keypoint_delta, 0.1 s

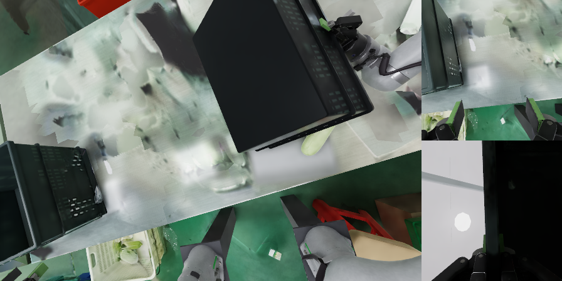R 194 561 367, -79 -60 16, -62 75 -24, 13. L -579 390 -299, -14 88 45, 97 2 26, 87. Camera 857, -22 97 7, 97 22 0

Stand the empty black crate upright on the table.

R497494508493509493508490498 L500500500505500501496500499
